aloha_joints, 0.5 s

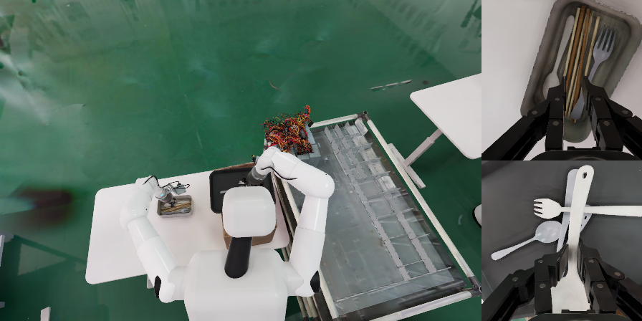R joints 135 -74 -102 69 -74 -76 159, 490 -71 364, 21 17 -96, -29 -93 -23, 9. L joints -106 54 116 -35 63 54 -18, 515 378 125, 21 -6 -98, -90 -41 -16, 17. Camera -107 -27 1581, 52 0 -85, -3 -100 -2
[-1.843, 0.948, 2.022, -0.604, 1.091, 0.951, -0.308, 0.18, 2.352, -1.287, -1.773, 1.208, -1.283, -1.321, 2.783, 0.09]

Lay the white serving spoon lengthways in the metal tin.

[-1.957, 0.893, 1.968, -0.556, 0.973, 1.163, -0.405, 0.36, 2.281, -1.064, -1.649, 1.294, -1.189, -1.230, 2.559, 0.00]
